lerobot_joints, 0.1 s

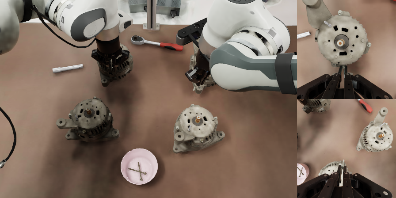R joints 12 14 27 -114 -10 133 11, 499 -148 230, 11 6 -99, 53 -85 1, 8. L joints -15 48 -24 -75 21 118 -41, 629 144 127, 0 0 -100, -2 -100 0, 8. Camera 0 0 911, 53 1 -84, 2 -100 0
{"right_j1.pos": 12.2, "right_j2.pos": 13.9, "right_j3.pos": 26.7, "right_j4.pos": -113.6, "right_j5.pos": -10.4, "right_j6.pos": 132.9, "right_j7.pos": 11.5, "right_grip.pos": 9, "left_j1.pos": -14.9, "left_j2.pos": 47.6, "left_j3.pos": -24.5, "left_j4.pos": -75.1, "left_j5.pos": 20.7, "left_j6.pos": 117.9, "left_j7.pos": -40.6, "left_grip.pos": 9}

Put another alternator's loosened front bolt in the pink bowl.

{"right_j1.pos": 15.6, "right_j2.pos": 9.8, "right_j3.pos": 28.4, "right_j4.pos": -121.8, "right_j5.pos": -11.5, "right_j6.pos": 141.0, "right_j7.pos": 19.1, "right_grip.pos": 0, "left_j1.pos": -15.8, "left_j2.pos": 47.1, "left_j3.pos": -23.2, "left_j4.pos": -75.4, "left_j5.pos": 19.6, "left_j6.pos": 118.5, "left_j7.pos": -48.1, "left_grip.pos": 0}
